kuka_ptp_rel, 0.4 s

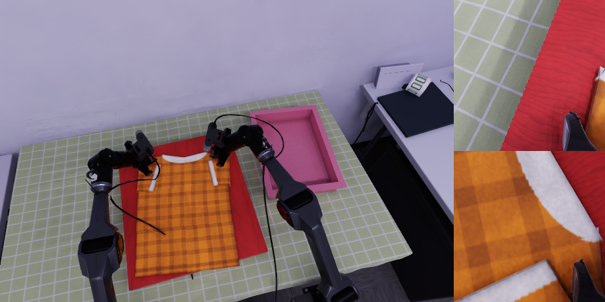R joints 13 142 -137 27 63 -60, 556 -71 96, 32 48 -82, 90 -42 11, 23. L joints -2 144 -138 -36 63 76, 590 156 94, 38 -51 -77, -90 -40 -18, 22. Camera 10 16 1015, 50 -13 -86, -24 -97 0

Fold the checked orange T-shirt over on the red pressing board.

R: PTP_REL {A1 0.23, A2 0.91, A3 -1.03, A4 -0.34, A5 0.22, A6 0.09}
R: GRIP(0.0)
L: PTP_REL {A1 -0.27, A2 0.92, A3 -0.88, A4 0.05, A5 -0.33, A6 -0.08}
L: GRIP(0.0)
